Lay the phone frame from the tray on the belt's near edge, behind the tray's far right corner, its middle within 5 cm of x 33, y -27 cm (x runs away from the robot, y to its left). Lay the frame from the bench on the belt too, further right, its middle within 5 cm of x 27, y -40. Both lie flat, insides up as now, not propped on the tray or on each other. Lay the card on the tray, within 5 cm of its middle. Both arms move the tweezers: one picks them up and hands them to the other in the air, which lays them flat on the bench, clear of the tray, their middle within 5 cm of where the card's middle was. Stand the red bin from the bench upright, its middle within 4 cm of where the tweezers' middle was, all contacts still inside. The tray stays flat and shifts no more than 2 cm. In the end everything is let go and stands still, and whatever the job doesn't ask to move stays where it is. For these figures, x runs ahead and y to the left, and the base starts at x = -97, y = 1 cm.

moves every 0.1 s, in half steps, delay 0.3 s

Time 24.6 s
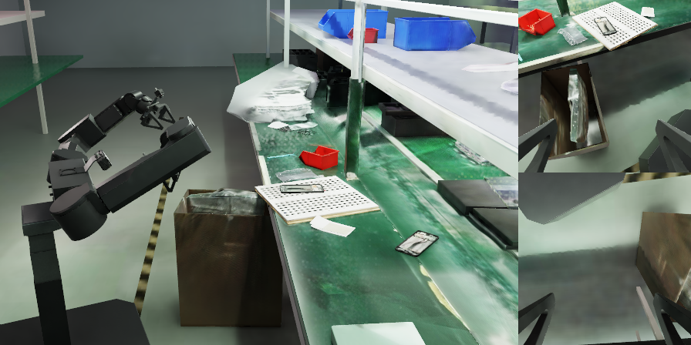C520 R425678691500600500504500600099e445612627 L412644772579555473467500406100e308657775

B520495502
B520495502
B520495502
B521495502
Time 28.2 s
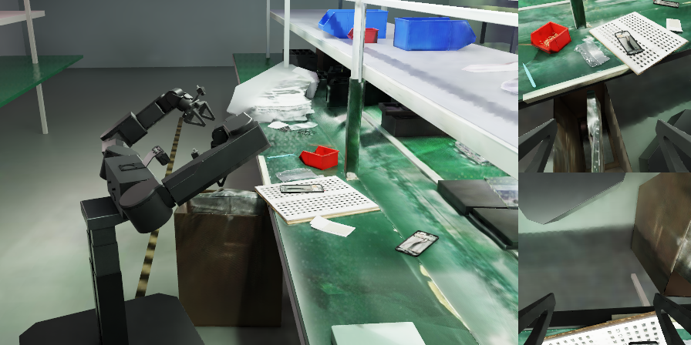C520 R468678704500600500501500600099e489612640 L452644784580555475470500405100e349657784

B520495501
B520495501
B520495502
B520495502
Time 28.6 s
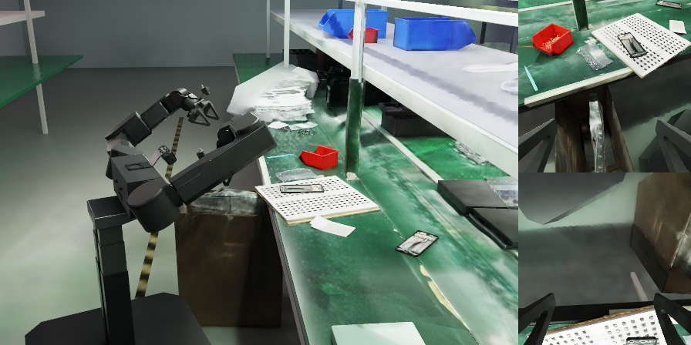C520 R473678705500600500501500600099e495612642 L457644786580555475470500405100e354657785

B520495502
B520495502
B521495502
B521495502
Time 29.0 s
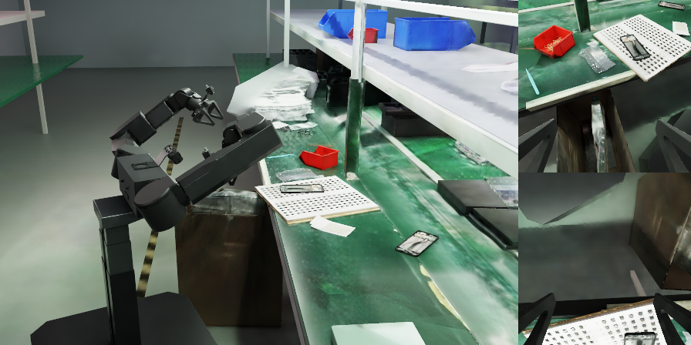C520 R478678707500600500500500600099e500612643 L462644787580555476471500404100e358657786

B521495501
B521495501
B520495501
B520495502
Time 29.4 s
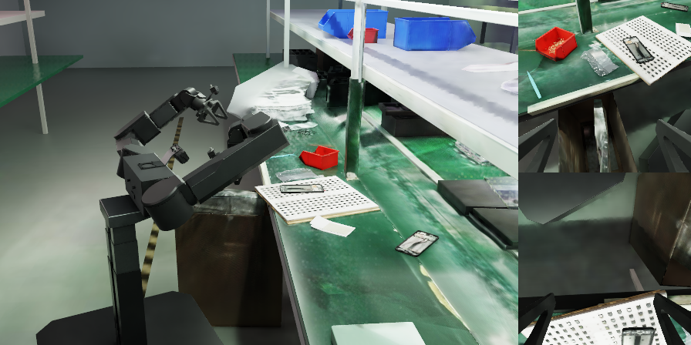C520 R483678708500600500500500600099e505612645 L466644789580555476471500404100e362657787

B520495502
B520495502
B520495502
B520495502
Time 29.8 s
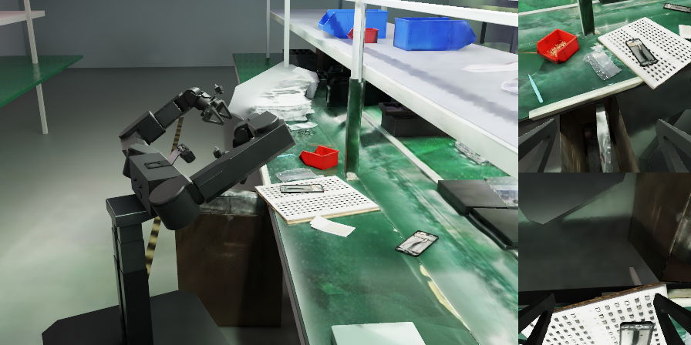C520 R487678709500600500500500600099e509612646 L470644790580555476471500404100e367657788

B521495502
B521495501
B521495501
B521495502
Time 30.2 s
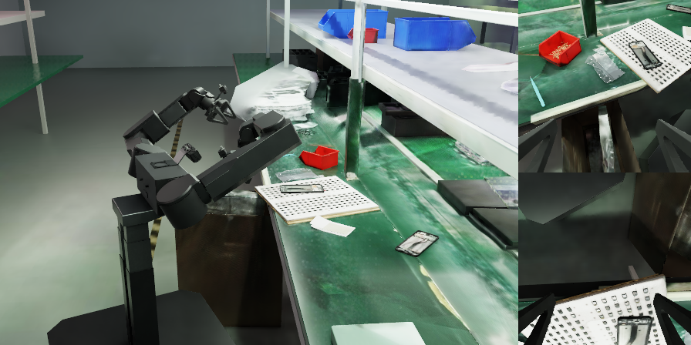C520 R491678711500600500500500600099e514612648 L474644791580555476471500404100e371657789

B520495502
B520495502
B520495502
B520496502
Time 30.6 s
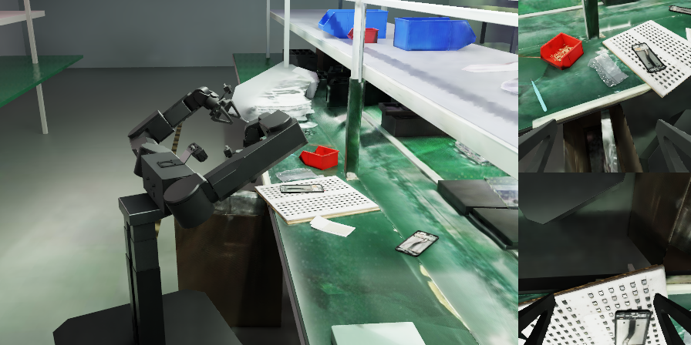C520 R496678712500600500499500600099e519612649 L479644793580555476472500404100e375657790

B520495501
B520495501
B520495502
B521495502
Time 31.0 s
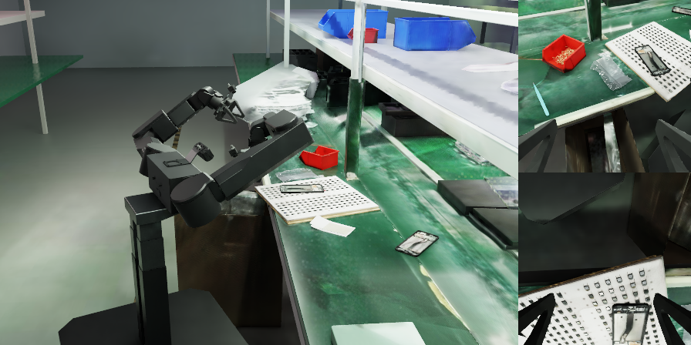C520 R501678714500600500499500600099e524612651 L483644794580555477472500404100e380657792

B521495502
B521495502
B521495502
B520495501
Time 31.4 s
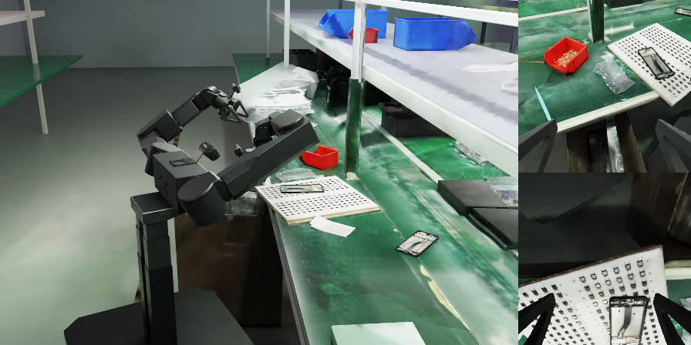C520 R505678716500600500499500600099e528612653 L488644796580555477472500404100e384657793

B520495501
B520495502
B520495502
B520495502
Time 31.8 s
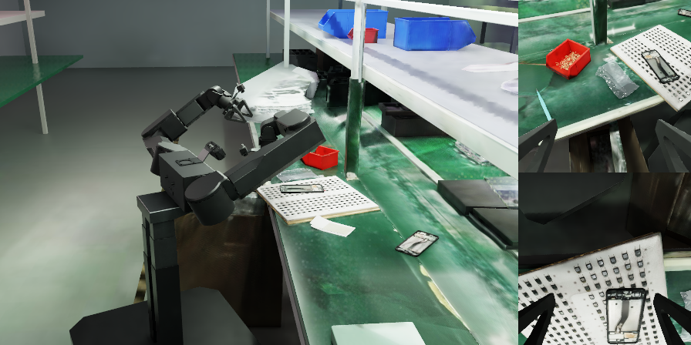C520 R510678717500600500498500600099e533612654 L492644797580555477473500404100e389657794

B520495502
B520495501
B521495501
B521495502
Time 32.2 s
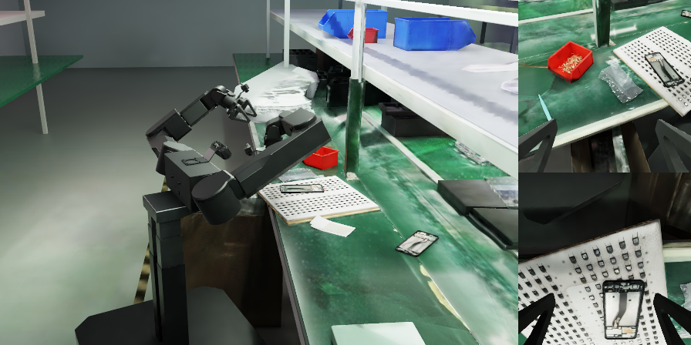C520 R515678719500600500498500600099e538612656 L497644799580555477473500404100e393657795

B521495502
B521495502
B520495502
B520495502
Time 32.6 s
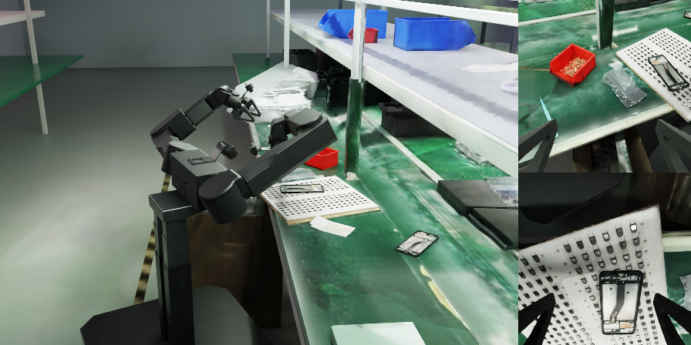C520 R519678720500600500498500600099e543612658 L501644800580555478473500404100e398657796

B520495502
B520495502
B520495501
B520495501
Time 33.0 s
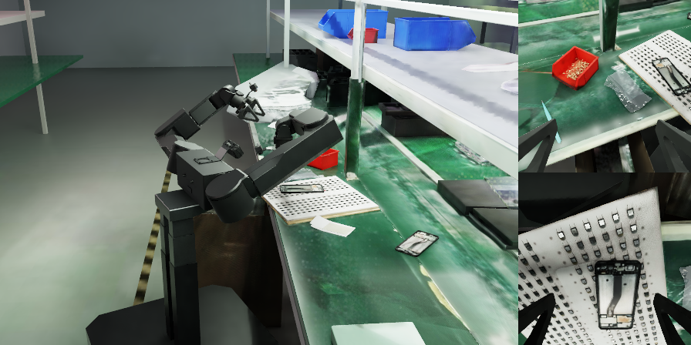C520 R525678722500600500497500600099e549612660 L506644802581555478474500404100e403657798

B521495501
B521495502
B521495502
B521495502
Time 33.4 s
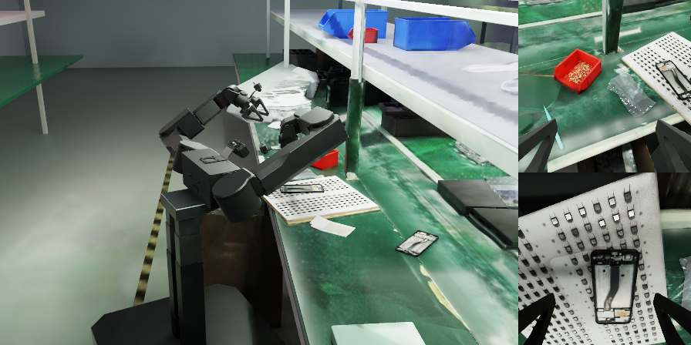C520 R529678723500600500497500600099e553612661 L510644803581555478474500404100e406657799

B520495502
B520495502
B520495502
B520495502
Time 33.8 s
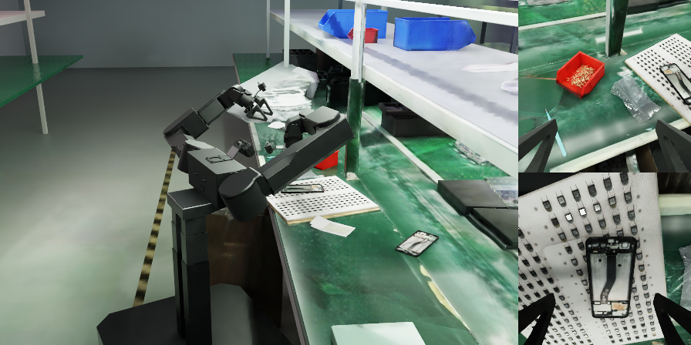C520 R534678725500600500497500600099e558612663 L514644805581555478474500403100e411657800

B520495501
B520495501
B520495501
B516496501
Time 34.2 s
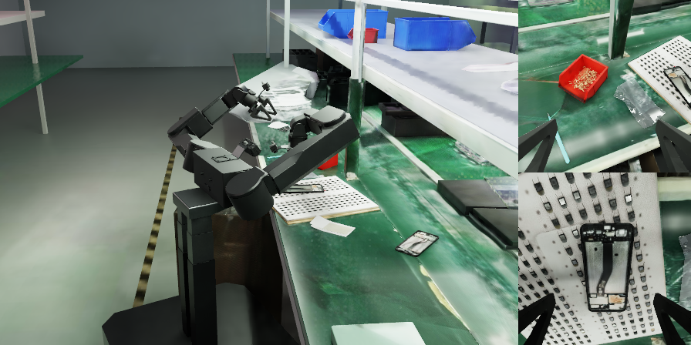C520 R538678727500600500496500600099e562612664 L519644807581555479474500403100e415657801

B511498501
B506498501
hold
hold
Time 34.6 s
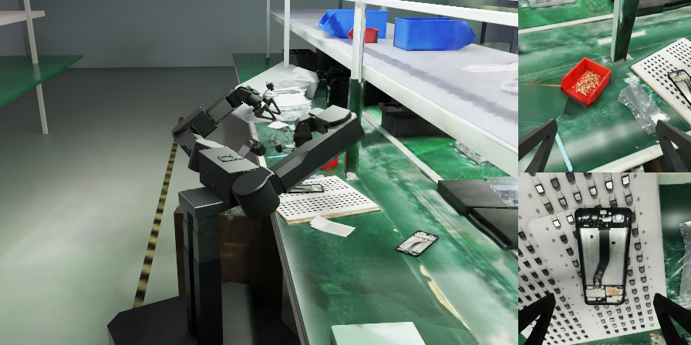C520 R542678728500600500496500600099e567612666 L523644808581555479475500403100e419657802

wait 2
R498516499
R497532496
R494552495499496502500
R493558492
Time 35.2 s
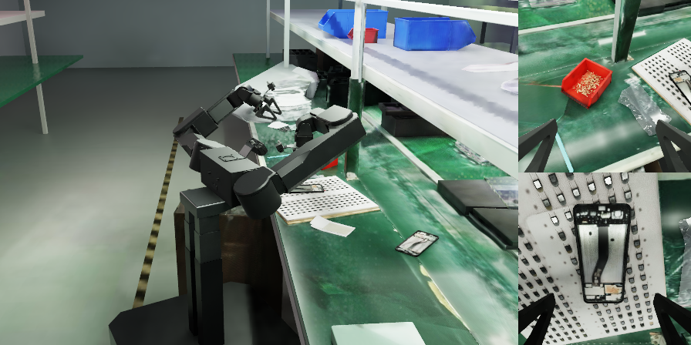C520 R543678729500600500496500600099e568613666 L524644808581555479475500403100e420657803

R495552493
R497544494
R497534496
R496528495
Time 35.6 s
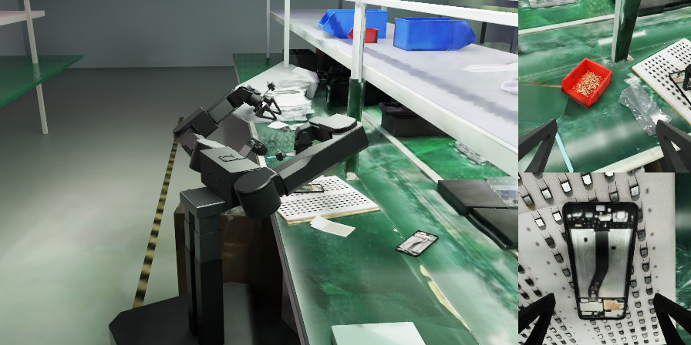C520 R543689729501600500495500600099e572621668 L524644808581555479475500403100e420657803

R497520496e504508502
R499514497e502504501
R502508496
R502508496
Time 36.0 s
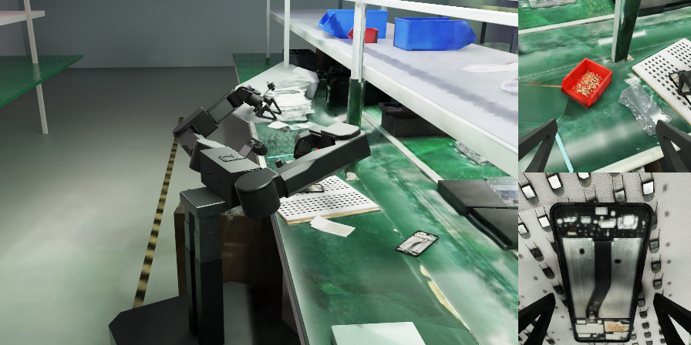C520 R543695729500600500495500600099e575626669 L524644808581555479475500403100e420657803

R500508496497500501460
R500506496497500501460
R499504497498500499469
R499502497500500500481
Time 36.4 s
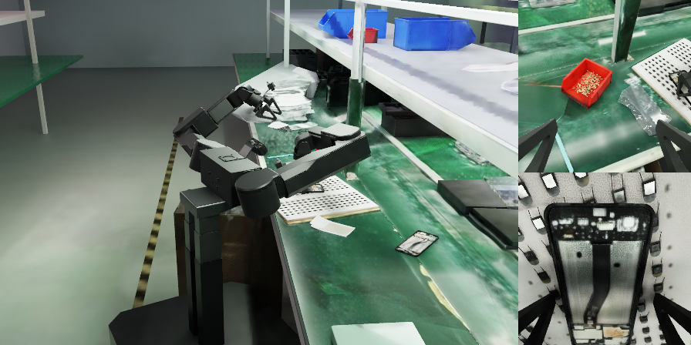C520 R543696729500600500495500600092e575626669 L524644808581555479475500403100e420657803

R499502497500500500481
R498502499500500500481
R499482497
R502462496
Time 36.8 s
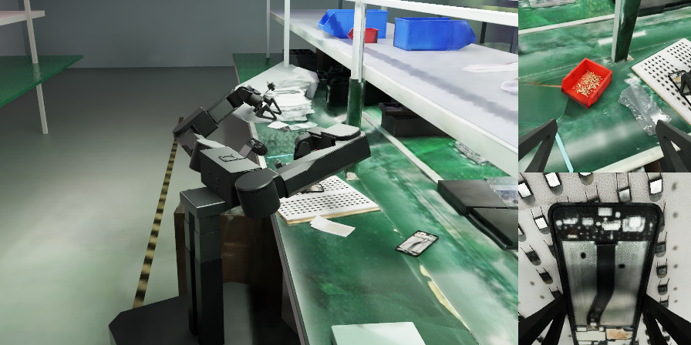C520 R543696728500600500495500600074e575626669 L524644808581555479475500403100e420657803

R513460493
R524464497
R523474494
R520476497
R520476497
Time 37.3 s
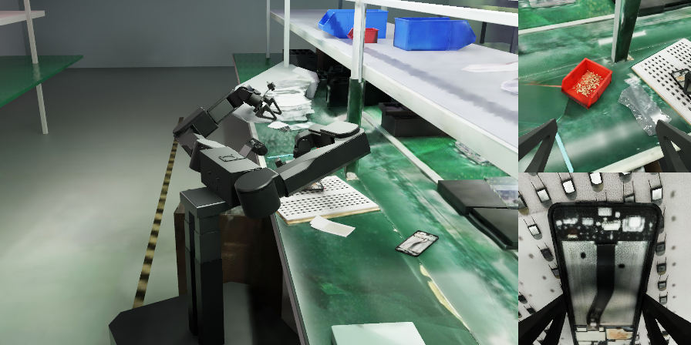C520 R543693727500600499493501600074e574624668 L524644808581555479475500403100e420657803

R522474498
R522474498
R518476500
R512480502
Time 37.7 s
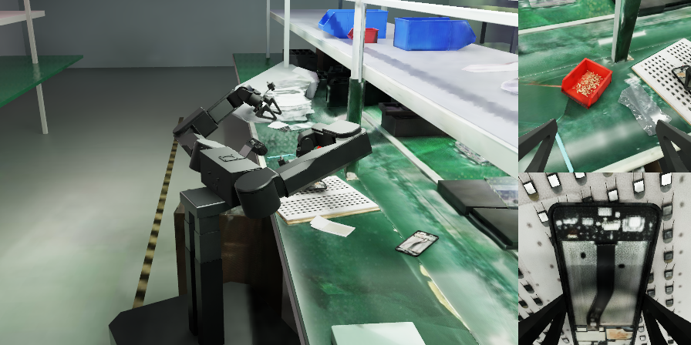C520 R545692725499600498493502600074e575623666 L524644808581555479475500403100e420657803

R507482504
R507482504
R507482504
R507486504
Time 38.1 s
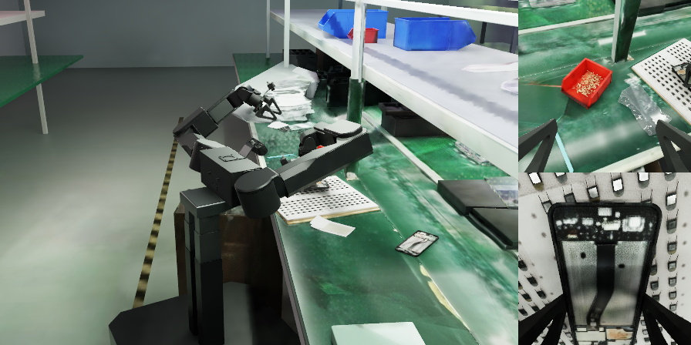C520 R547691725499600498494501600074e575622665 L524644808581555479475500403100e420657803

R504492502
hold
hold
hold
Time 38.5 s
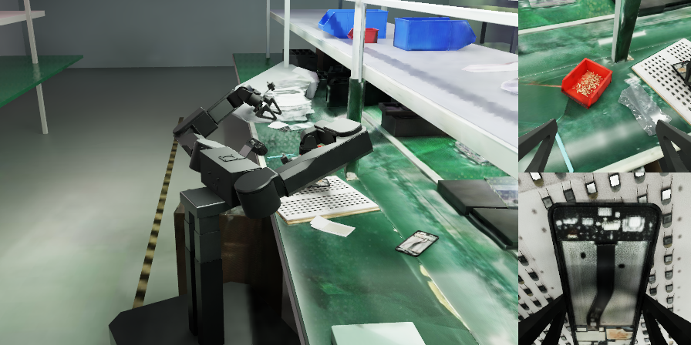C520 R548689725500600499495501600074e575621664 L524644808581555479475500403100e420657803

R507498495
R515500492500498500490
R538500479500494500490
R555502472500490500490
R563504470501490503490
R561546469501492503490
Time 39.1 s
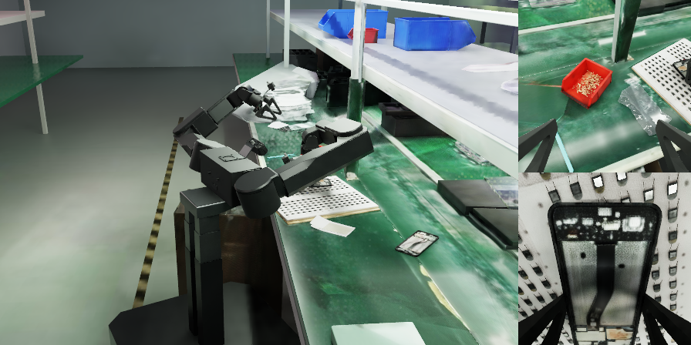C520 R551688723501600499491501600074e576622661 L524644808581555479475500403100e420657803

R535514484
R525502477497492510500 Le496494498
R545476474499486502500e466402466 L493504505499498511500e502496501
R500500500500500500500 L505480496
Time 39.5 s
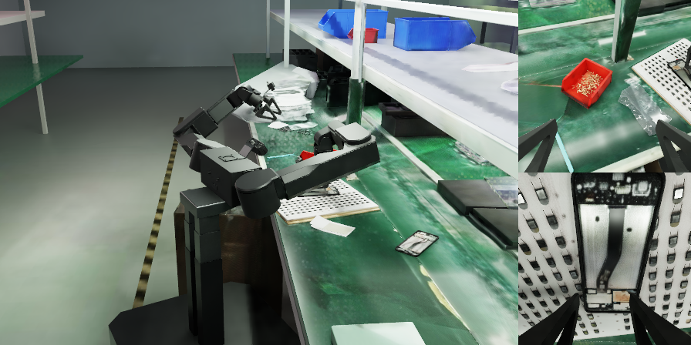C520 R563690718503600500487500599051e580625655 L524643808582553478474501403100e420657803

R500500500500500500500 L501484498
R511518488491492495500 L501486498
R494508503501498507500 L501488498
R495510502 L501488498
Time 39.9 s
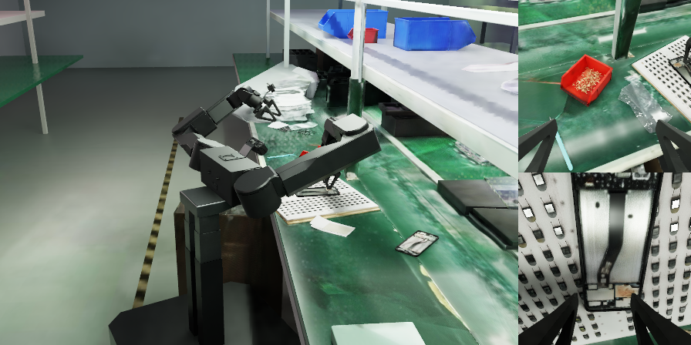C520 R567690717500600502486498599053e577617652 L523645809580556479475500403100e419656802

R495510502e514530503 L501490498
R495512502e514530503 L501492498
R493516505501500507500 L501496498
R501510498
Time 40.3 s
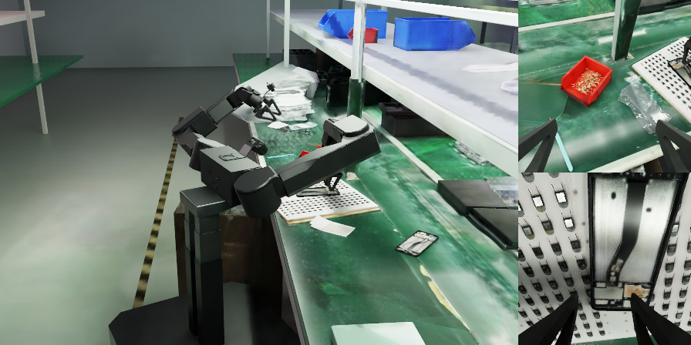C520 R567690716501600500484500599053e578618653 L523644809580556479475500403100e419656802

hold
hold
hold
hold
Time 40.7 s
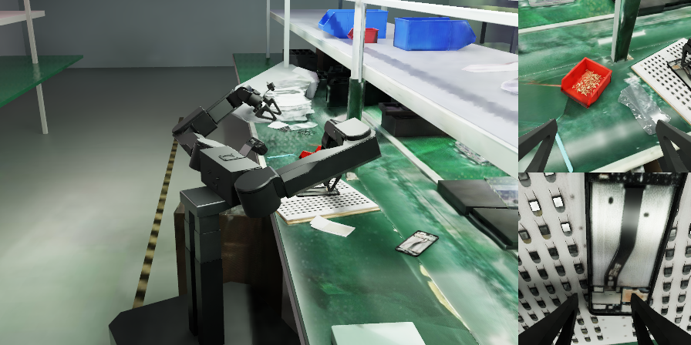C520 R567691717499600501484499599053e579621653 L523644808581555479475500403100e419656802

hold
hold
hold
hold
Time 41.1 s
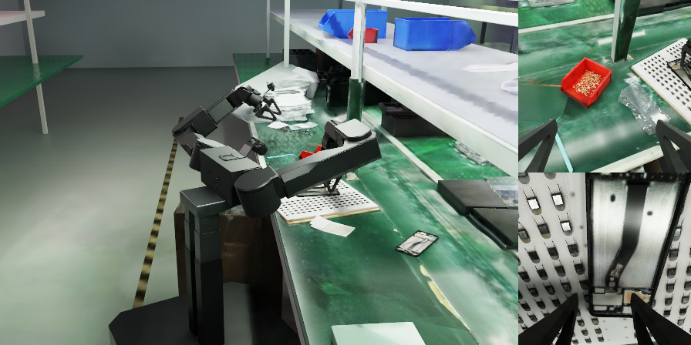C520 R567692717499600500483500599053e580622653 L523644808581555479474500403100e419656802

hold
R500490500500500500540
R500482500500500500540
R504456502502500496532
R506432501501500494513
R494430508501502489506
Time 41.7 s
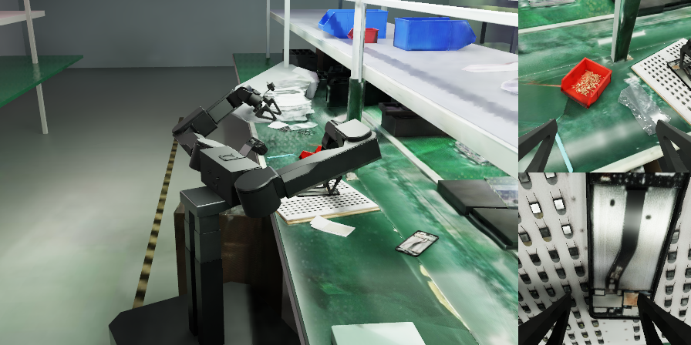C520 R566692716496600500484500599086e579620653 L523644808581555479474500403100e419656802

R479448514501504489500
R470478514497500492500
R475490509497500492500e439434527
R481494506499500493500e441438523
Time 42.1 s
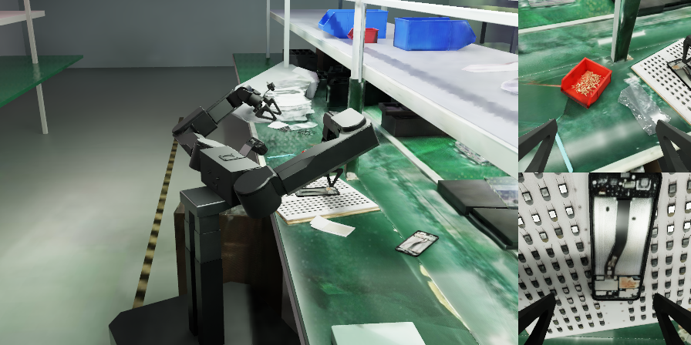C520 R565683717496600501486498599099e574611652 L523644808581555479474500403100e419656802

R488490498495498488500
R486494502497498494500
R483500502
R489494503e463468515
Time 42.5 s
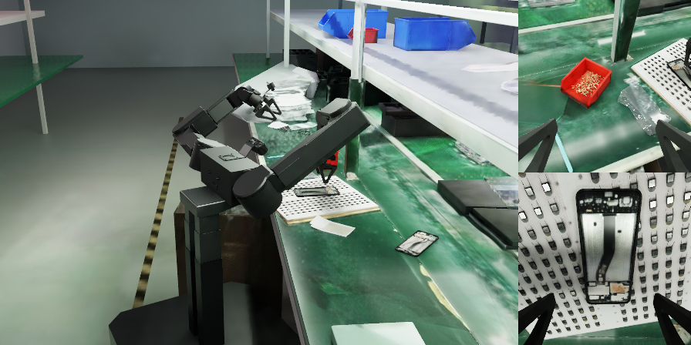C520 R560681719497600501488498599099e565601656 L523644808581555479474500403100e420656802

R490492502499498493500e457464514
R491492500497498489500
R488494498
R494496499
